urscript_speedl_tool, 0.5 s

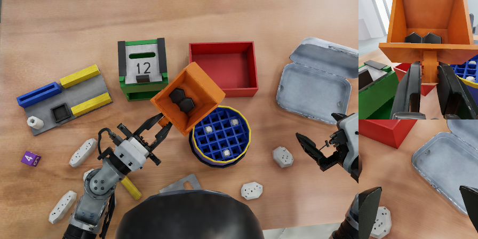R 280 598 139, -38 60 71, 89 2 46, 82. L -23 566 148, 72 -12 69, 69 23 -69, 15. Camera 689, 0 97 25, 100 0 0

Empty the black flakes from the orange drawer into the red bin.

speedl(in_tool([0.000, 0.000, 0.000, 0.00, 0.00, 0.00]), a=5) # right
rq_move(0) # right
speedl(in_tool([-0.012, -0.011, 0.048, 0.04, -0.09, 0.36]), a=5) # left
rq_move(255) # left
